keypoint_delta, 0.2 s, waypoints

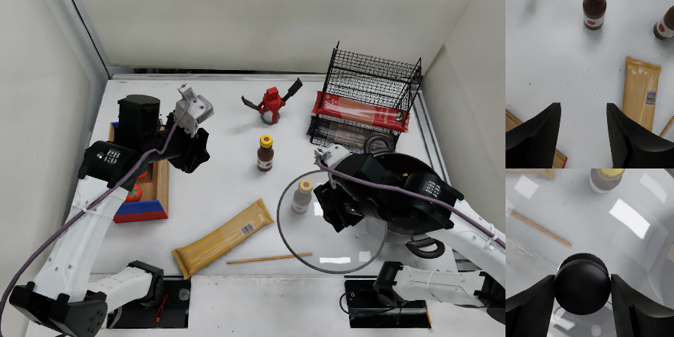R 184 703 295, -34 82 46, 80 -1 61, 47. L -116 658 419, 59 58 56, 69 0 -72, 40. Camera 951, 1 87 49, 100 -1 0

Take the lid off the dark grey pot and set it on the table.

R485508498526500514451502462 L500500500497500503503500497
